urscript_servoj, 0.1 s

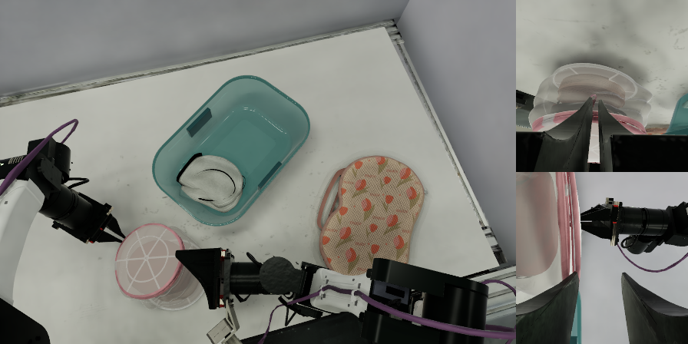R joints 61 109 34 73 -16 -90, 227 114 144, 25 97 -5, 2 4 100, 40. L joints -2 117 91 -77 8 -48, 311 255 84, -21 -13 -97, 74 -67 -7, 9. Camera 141 -3 792, 32 -8 -94, -25 -97 0
servoj([1.0613, 1.9103, 0.5952, 1.2737, -0.2746, -1.5682]) # right
rq_move(142) # right
servoj([-0.0274, 2.0400, 1.5889, -1.3393, 0.1403, -0.8307]) # left
rq_move(231) # left

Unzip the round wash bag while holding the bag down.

servoj([1.0679, 1.8894, 0.6341, 1.2088, -0.2556, -1.5691]) # right
rq_move(143) # right
servoj([-0.0274, 2.0400, 1.5889, -1.3400, 0.1388, -0.8307]) # left
rq_move(255) # left
